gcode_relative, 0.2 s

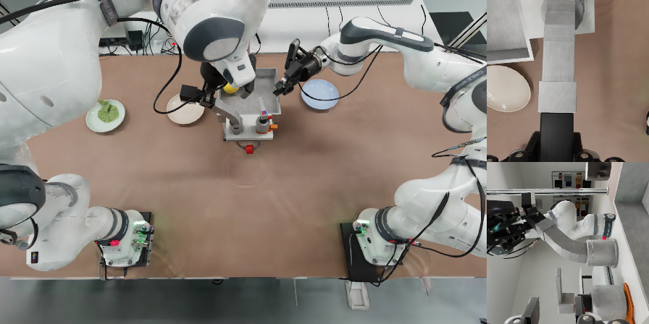R 434 -99 352, -66 75 0, 3 2 -100, 32. L 348 143 420, 5 40 -92, -100 10 -1, 28. Camera -54 20 937, 35 1 -94, -1 -100 -1

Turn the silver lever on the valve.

T1 G91 G1 X0.0 Y0.0 Z0.0 A0.0 B0.0 C0.0 S32.4
T2 G91 G1 X12.0 Y-2.4 Z0.0 A0.0 B-0.1 C-7.6 S0.0
